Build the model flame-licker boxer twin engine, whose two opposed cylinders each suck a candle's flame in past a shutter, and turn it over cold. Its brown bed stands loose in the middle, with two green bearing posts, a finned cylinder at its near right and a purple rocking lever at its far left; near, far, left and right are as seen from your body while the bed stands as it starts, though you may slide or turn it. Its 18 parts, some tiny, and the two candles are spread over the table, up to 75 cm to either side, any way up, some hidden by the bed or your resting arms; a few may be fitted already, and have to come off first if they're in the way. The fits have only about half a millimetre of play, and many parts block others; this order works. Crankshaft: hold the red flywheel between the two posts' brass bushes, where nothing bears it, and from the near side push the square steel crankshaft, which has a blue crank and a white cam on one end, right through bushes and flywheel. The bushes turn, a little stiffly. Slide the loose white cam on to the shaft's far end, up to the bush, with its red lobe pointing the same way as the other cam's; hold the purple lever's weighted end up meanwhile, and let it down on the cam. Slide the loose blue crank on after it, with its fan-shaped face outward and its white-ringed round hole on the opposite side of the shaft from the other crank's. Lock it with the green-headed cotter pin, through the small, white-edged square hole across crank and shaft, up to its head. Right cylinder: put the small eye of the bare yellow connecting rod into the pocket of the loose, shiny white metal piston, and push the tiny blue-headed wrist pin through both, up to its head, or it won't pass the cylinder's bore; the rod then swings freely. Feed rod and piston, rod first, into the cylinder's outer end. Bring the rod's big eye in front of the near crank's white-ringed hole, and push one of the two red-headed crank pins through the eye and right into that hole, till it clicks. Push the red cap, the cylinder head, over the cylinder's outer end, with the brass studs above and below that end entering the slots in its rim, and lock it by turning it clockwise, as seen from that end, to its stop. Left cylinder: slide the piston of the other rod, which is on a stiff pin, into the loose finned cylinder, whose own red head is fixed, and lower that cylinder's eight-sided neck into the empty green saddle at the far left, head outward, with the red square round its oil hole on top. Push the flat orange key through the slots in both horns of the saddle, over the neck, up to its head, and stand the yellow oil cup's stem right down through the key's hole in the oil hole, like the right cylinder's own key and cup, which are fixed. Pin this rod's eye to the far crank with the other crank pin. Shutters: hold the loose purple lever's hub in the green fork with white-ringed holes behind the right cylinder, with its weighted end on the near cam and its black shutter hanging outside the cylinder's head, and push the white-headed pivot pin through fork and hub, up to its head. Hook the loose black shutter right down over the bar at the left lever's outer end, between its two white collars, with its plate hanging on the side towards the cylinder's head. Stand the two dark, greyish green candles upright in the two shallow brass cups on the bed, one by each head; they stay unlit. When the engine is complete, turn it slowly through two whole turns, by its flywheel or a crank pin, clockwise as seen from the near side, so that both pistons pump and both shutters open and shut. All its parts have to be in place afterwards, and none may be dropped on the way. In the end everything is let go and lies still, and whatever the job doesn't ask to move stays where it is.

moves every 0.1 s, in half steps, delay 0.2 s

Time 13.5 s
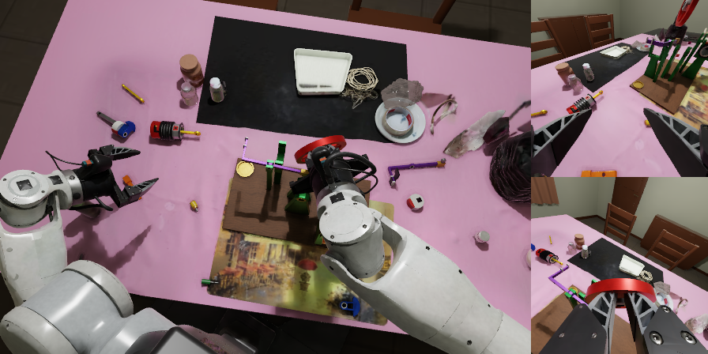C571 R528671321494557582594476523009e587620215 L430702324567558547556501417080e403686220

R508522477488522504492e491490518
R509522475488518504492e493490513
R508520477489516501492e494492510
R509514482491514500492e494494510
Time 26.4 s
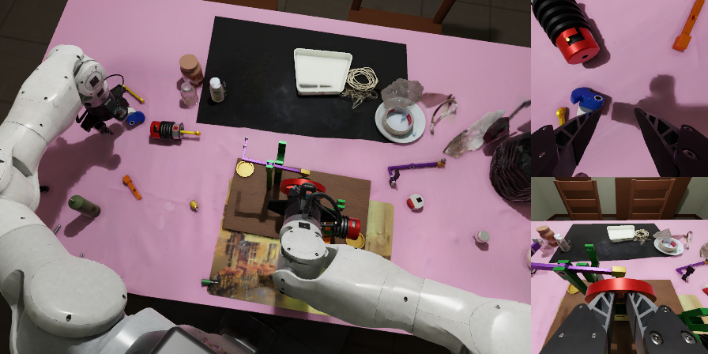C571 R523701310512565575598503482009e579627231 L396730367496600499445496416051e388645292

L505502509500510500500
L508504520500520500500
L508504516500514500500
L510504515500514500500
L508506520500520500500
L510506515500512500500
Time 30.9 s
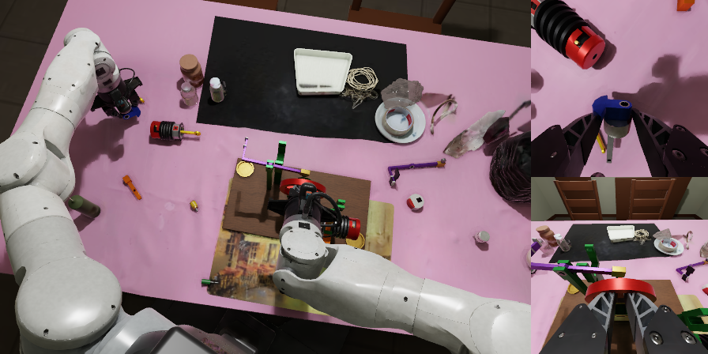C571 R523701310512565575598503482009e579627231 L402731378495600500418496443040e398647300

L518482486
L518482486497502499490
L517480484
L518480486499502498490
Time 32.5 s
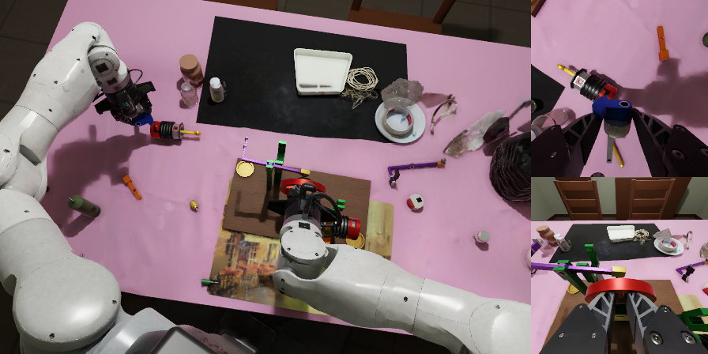C571 R523701310512565575598503482009e579627231 L417719365505599490411500455040e391640296

L521490480495508494490
L518490479495508494490
L518490479495506494490
L514494484495504496490
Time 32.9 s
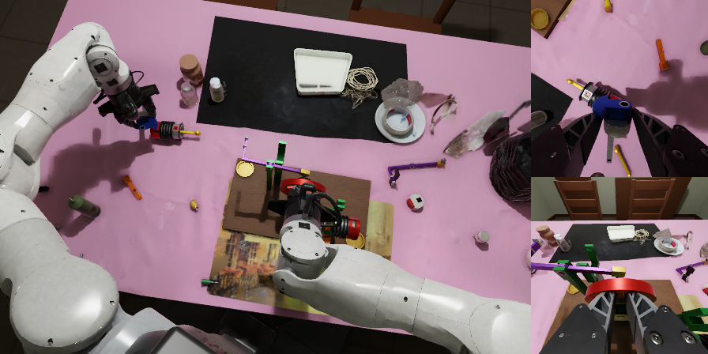C571 R523701310512565575598503482009e579627231 L420717361508599487409502459040e389638296

L512494485497504495490
L517494480496506493490
L519494476495506494490
L519494476495504494490e495484498
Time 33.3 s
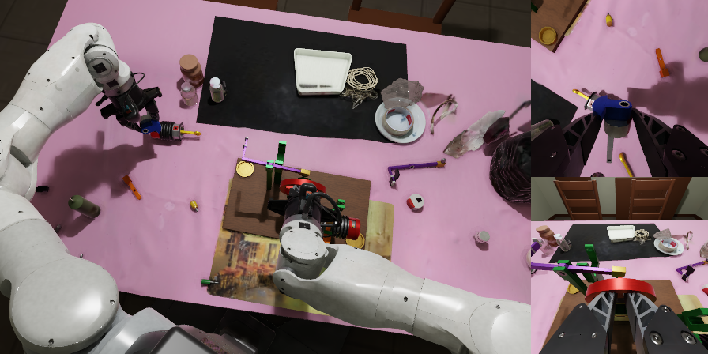C571 R523701310512565575598503482009e579627231 L424716357513598483408505462040e388637295

L517494477495504494490e495482498
L518492479496506493490
L521492480496506493490
L516496483495504496490
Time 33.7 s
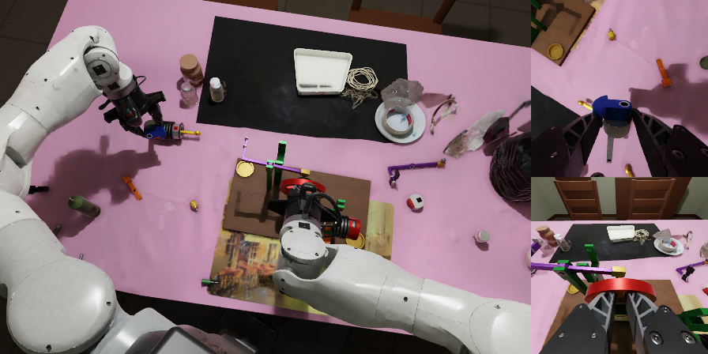C571 R523701310512565575598503482009e579627231 L428714353516596479407508465040e388635295

L515496481495504496490
L520496478496504493490
L519496476496504493490
L518496475496502493490
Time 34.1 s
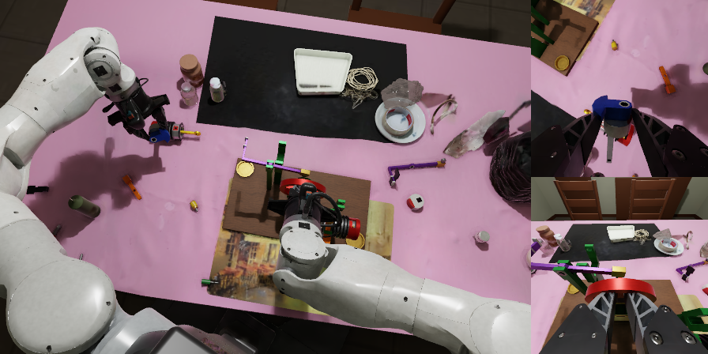C571 R523701310512565575598503482009e579627231 L431713349520595476406511467040e387634294

L520496474495502491490
L520496474494504492490
L519496476495504494490
L515498481497504495490
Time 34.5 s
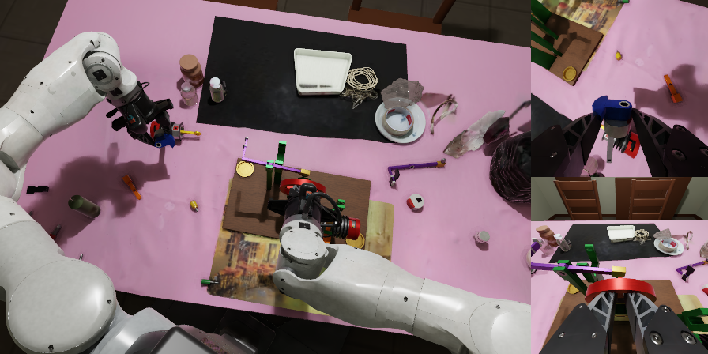C571 R523701310512565575598503482009e579627231 L435712346524593473406515468040e385634293

L514498479497502495490
L517498477496502493490
L521498475495502491490
L520498474495502491490
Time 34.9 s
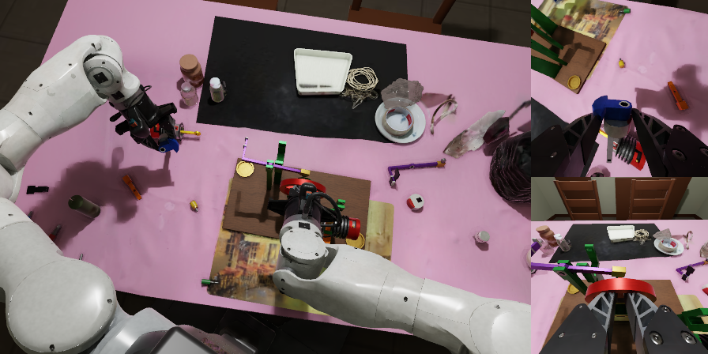C571 R523701310512565575598503482009e579627231 L438711342528592471406519470040e385633292

L520498474496502493490
L520498474496502493490
L520498474495502491490
L514498479496502493490
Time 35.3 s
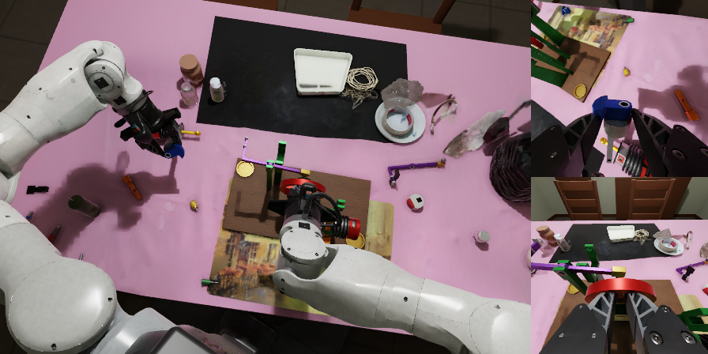C571 R523701310512565575598503482009e579627231 L443710337533589468407524471040e383633291

L514498479497500495490
L519498476496500493490
L520498474495500491490
L520498474495502491490
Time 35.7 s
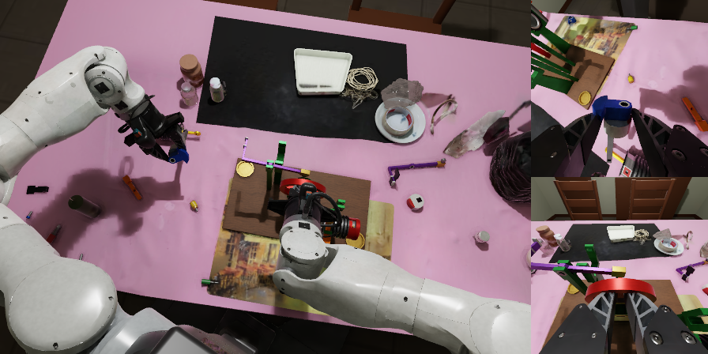C571 R523701310512565575598503482009e579627231 L447709333537586466408528471040e382632289

L520498474498502492490
L522498473498500492490
L517500473496500493490
L514500479497500495490
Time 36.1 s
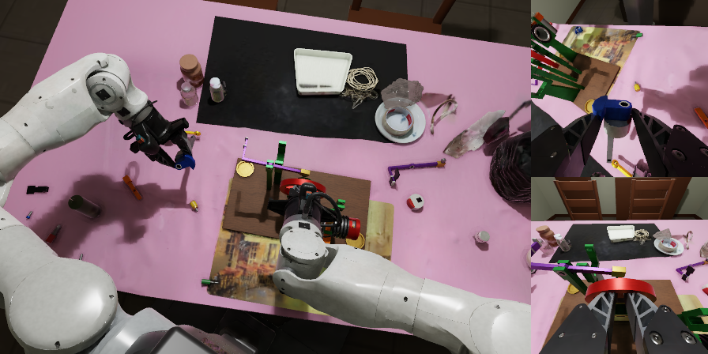C571 R523701310512565575598503482009e579627231 L450709329542584464410533471040e381632288

L516498478496500493490
L517498477498500492490
L520500474498500492490
L520500474498500492490
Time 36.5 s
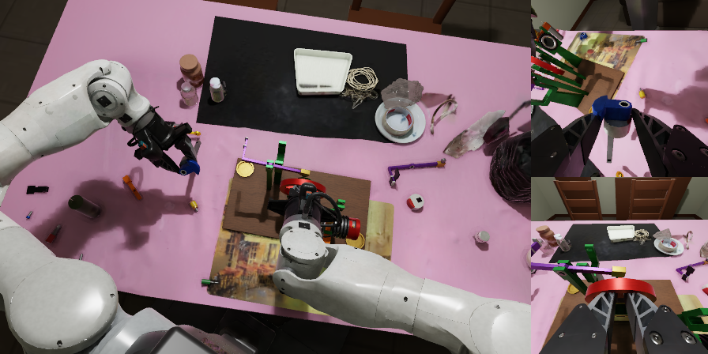C571 R523701310512565575598503482009e579627231 L454708325547581463412537470040e380631287

L517500473498500492490
L517500473498500492490
L518500475498500492490
L516500478496500493490
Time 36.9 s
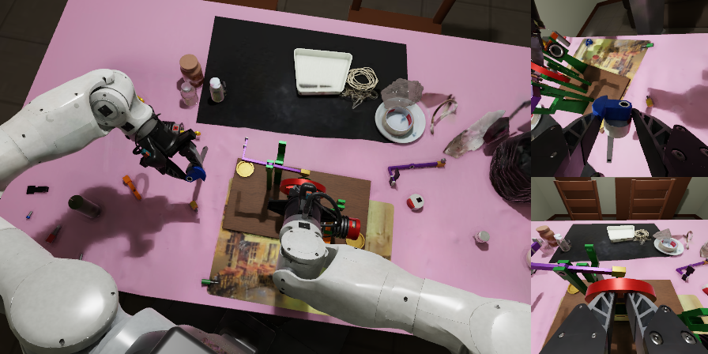C571 R523701310512565575598503482009e579627231 L458707321551578463414542470040e379630286

L514500479498500492490
L518498475498498492490
L519500472498500492490
L520500474500500491490
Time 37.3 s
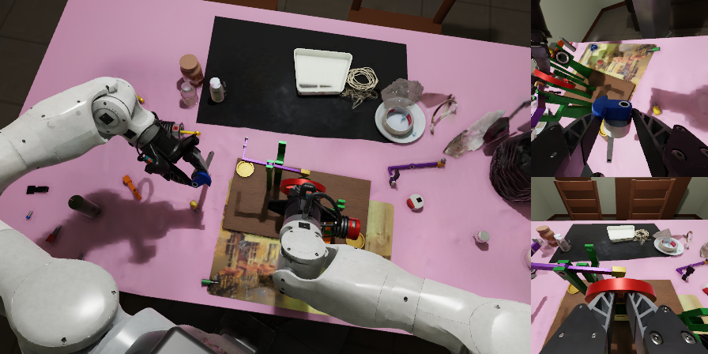C571 R523701310512565575598503482009e579627231 L462707317556574463417547469040e378629284

L518500475500498491490
L517500473498498492490
L519500472498500492490
L516500478499500494490
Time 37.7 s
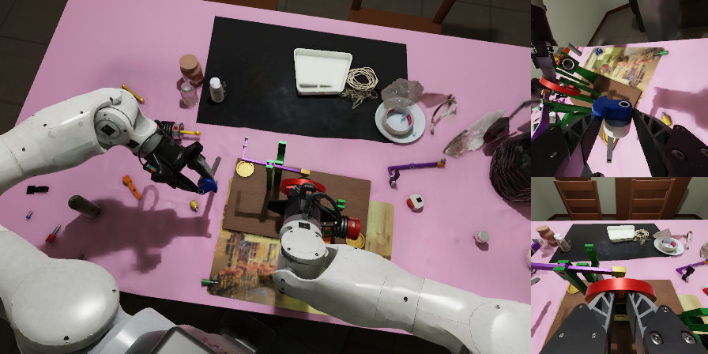C571 R523701310512565575598503482009e579627231 L466707313561571463420552468040e377628283

L516500478499498494490
L517500477500498491490
L519500472500498491490
L519500472500498491490
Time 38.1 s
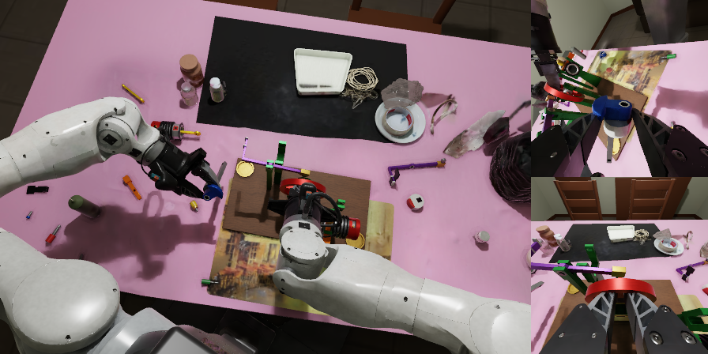C571 R523701310512565575598503482009e579627231 L470706309565567464424557468040e376628282

L519500472500498491490
L519500472500498491490
L519500472500498491490
L516500478498498492490
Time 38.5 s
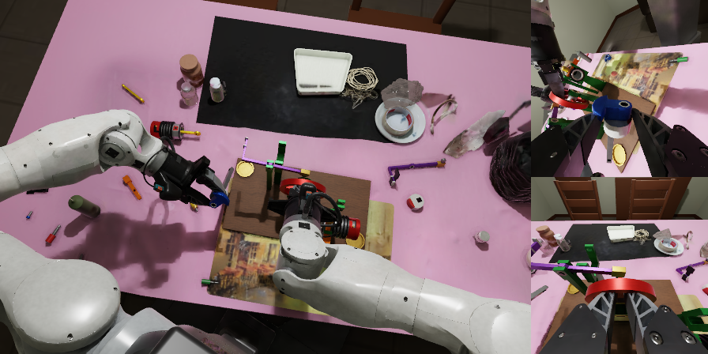C571 R523701310512565575598503482009e579627231 L474706305570563466428561467040e376627281

L516500478500498491490
L517500477502498490490
L519500472500498491490
L520500474500498491490
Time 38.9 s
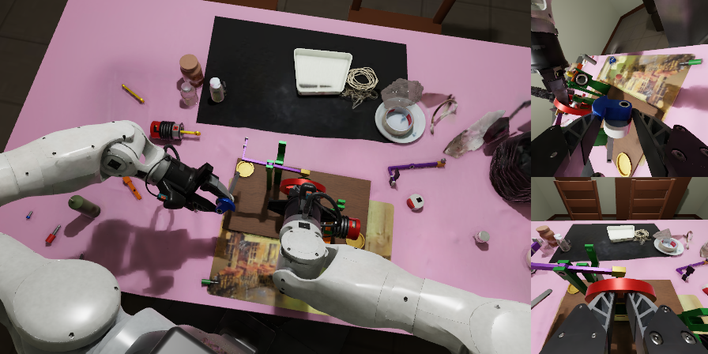C571 R523701310512565575598503482009e579627231 L478706300575558468434567467040e375627280

L519500472502498490490
L519500472502498490490
L521500471502498490490
L514500479501498493490
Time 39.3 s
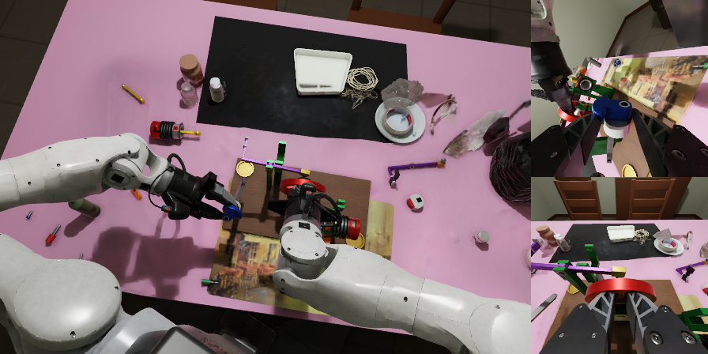C571 R523701310512565575598503482009e579627231 L482706296579554470439572467040e375627280

L514498479499498494490
L520498478502498490490
L522500473503498489490
L523500470502498490490
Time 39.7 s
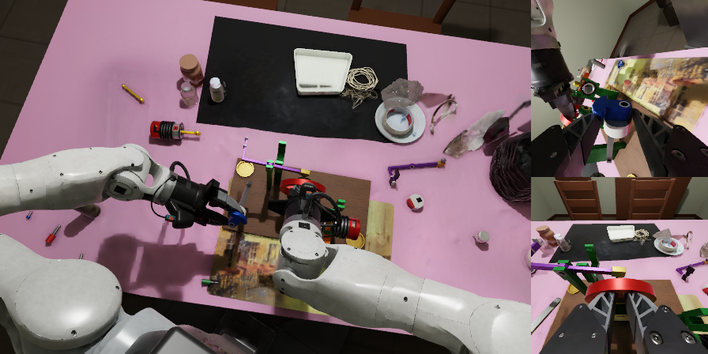C571 R523701310512565575598503482009e579627231 L485705294582550473443575467040e375627280

L523498470501498488490
L523498470501498488490
L518500475500498491490
L520500474502498490490
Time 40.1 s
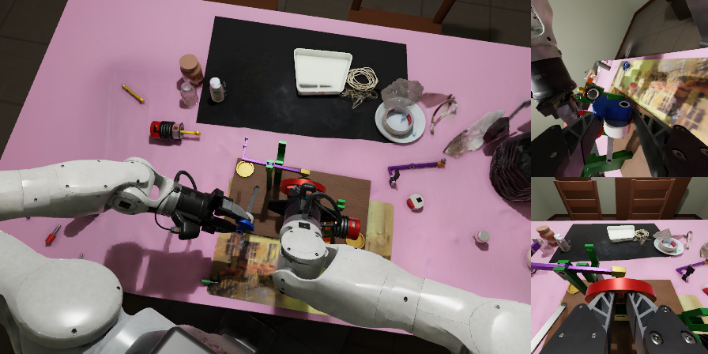C571 R523701310512565575598503482009e579627231 L489705290586545476450580468040e376628281

L523500474503496489490
L523500470503496489490
L523500470503498489490
L523498470503498489490
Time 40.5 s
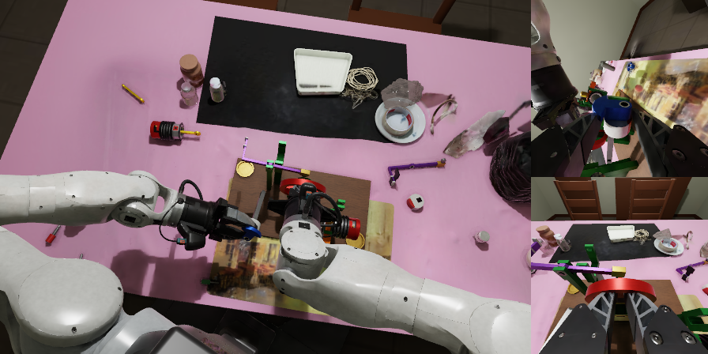C571 R523701310512565575598503482009e579627231 L494706286590539481457585470040e377630282

L524498472503498489490
L516498478501498493490
L514500479501498493490
L520498478503498489490
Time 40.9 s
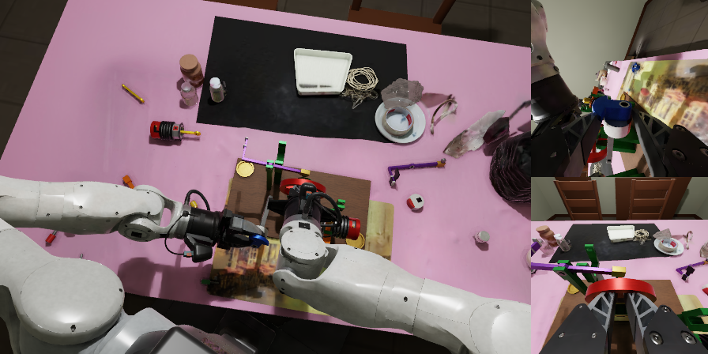C571 R523701310512565575598503482009e579627231 L497706282593534483463588472040e378633284

L525500474504498486490
L523500474505496488490
L521502475504496491490
L521500475503498489490
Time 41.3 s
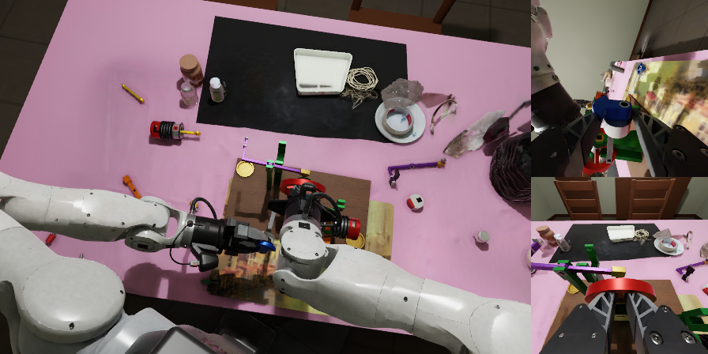C571 R523701310512565575598503482009e579627231 L502706278596527487471592475040e381637287

L522498477505498488490
L520504483506498490490
L520502483504498491490e524524519
L518502484504498491490e523522517
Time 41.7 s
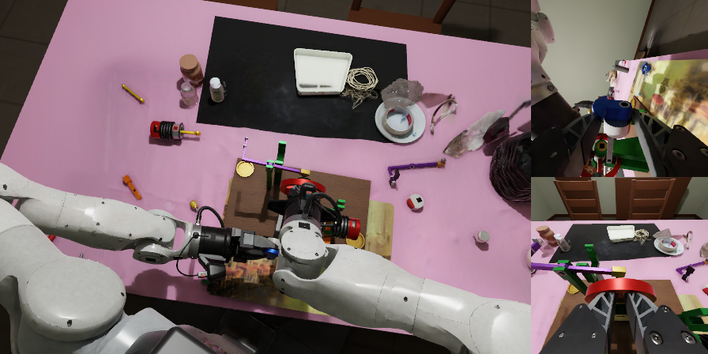C571 R523701310512565575598503482009e579627231 L506706275597521490477595478040e383642289

L519500485504498491490
L516502487505498493490
L513502486503498494490
L511500490
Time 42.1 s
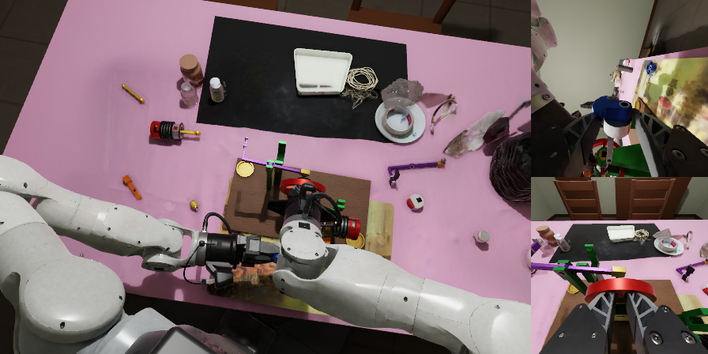C571 R523701310512565575598503482009e579627231 L510706273599515493484597482040e388646291

L510500493502498495490
L509502500503498494490
L509504500503500494490
L509502500504500495490
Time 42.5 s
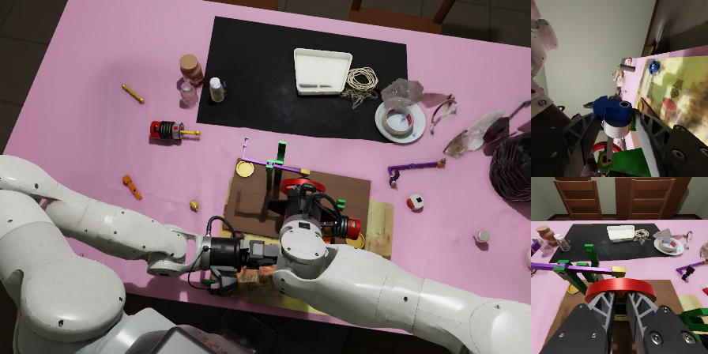C571 R523701310512565575598503482009e579627231 L512707272599512495488598484040e390650292

L509500500504498495490
L507498501502498495490
L507500501502500495490
L507500501503500496490
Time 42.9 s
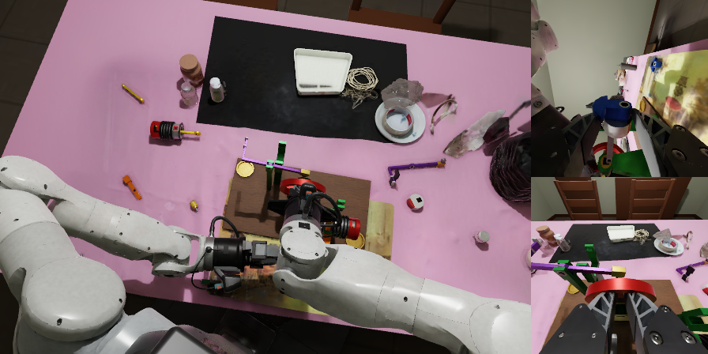C571 R523701310512565575598503482009e579627231 L514707273599510496490599487040e392652293

L507500501503498496490
L507500501503498496490
L506500499502500495490
L506498499503500494490
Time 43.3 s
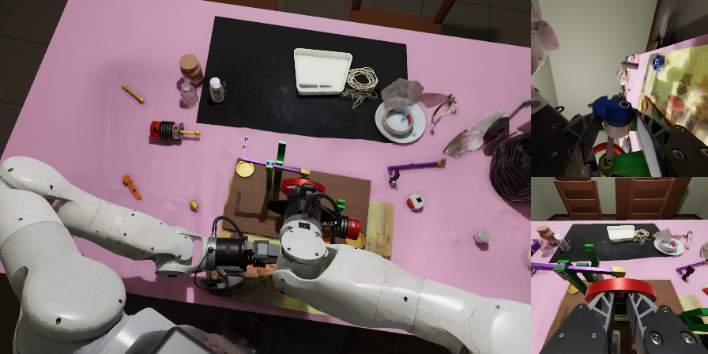C571 R523701310512565575598503482009e579627231 L515708274600508497492599488040e393653293

L507500501
L507500501503498496490
L507500501
L504500498501500497490
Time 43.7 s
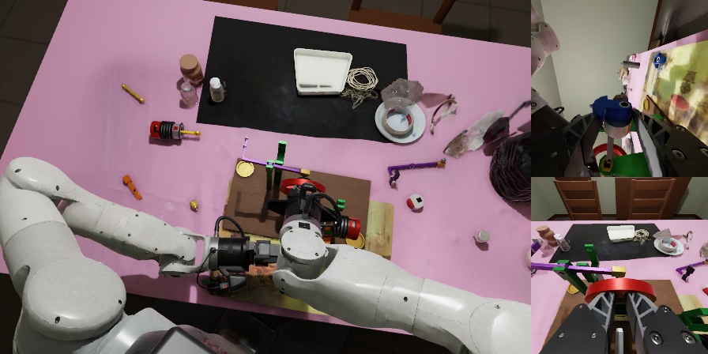C571 R523701310512565575598503482009e579627231 L516708274600505498495599491040e395655294

hold
hold
L501496497
L501496497
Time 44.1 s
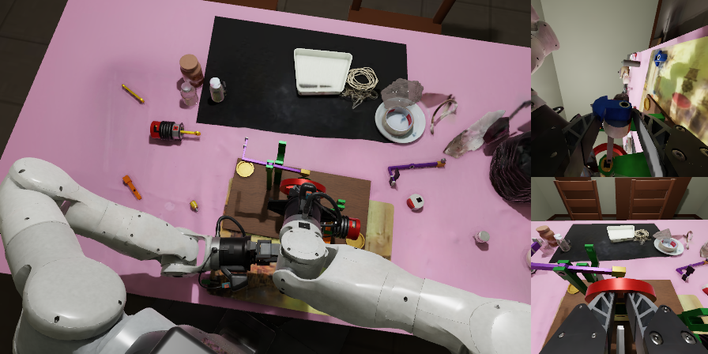C571 R523701310512565575598503482009e579627231 L517708274600504498496600491040e395656294

L501498497
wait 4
L501498502
L500498504
L502496508
L500498509
L500498509
L498500510
L499500512
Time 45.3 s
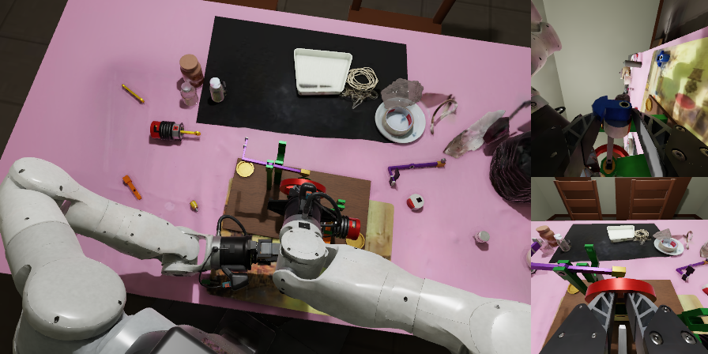C571 R523701310512565575598503482009e579627231 L517707275600503498497600491040e395656294

L500500509
L499502507
L498502505
L498502505
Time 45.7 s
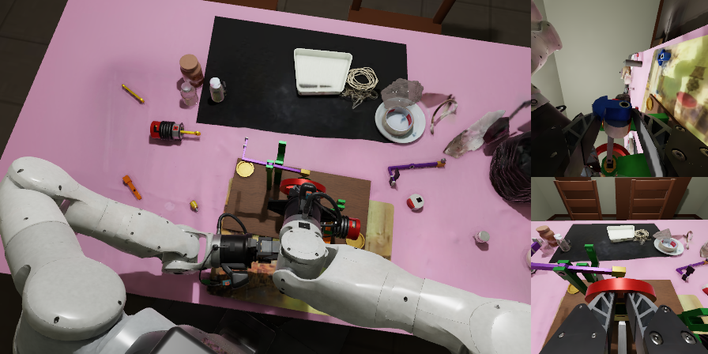C571 R523701310512565575598503482009e579627231 L517707276600503498497600491040e395655294

L498502505
L498502505
L498502505
hold
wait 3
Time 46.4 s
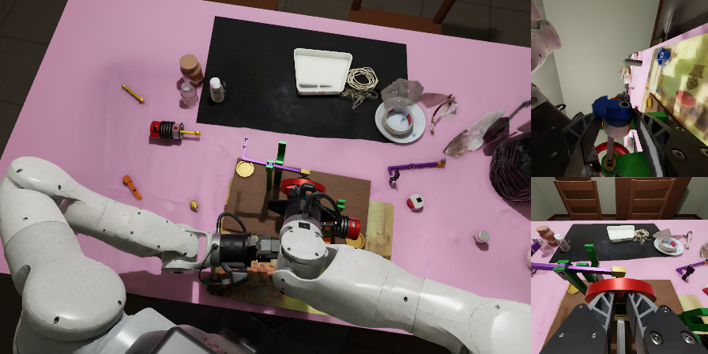C571 R523701310512565575598503482009e579627231 L517707276600503498496600491040e395655294

L501500502
L502502504
L502502508
L502500508
L504498507
L504498507
L504498507
